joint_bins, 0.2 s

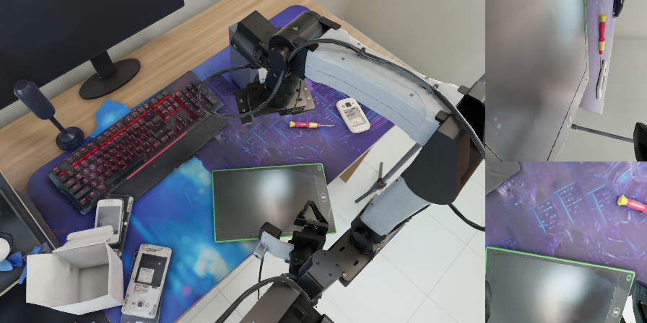R joints 5 90 85 -74 5 32, 316 -216 186, 19 -7 -98, -45 -89 -3, 98. L joints -85 113 27 60 -31 -103, 120 -158 30, 58 -72 -38, 21 -31 92, 95. Camera 53 90 766, 33 -29 -90, -66 -75 0

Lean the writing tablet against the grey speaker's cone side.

112 117 129 124 126 110 255 125 133 128 137 117 126 249
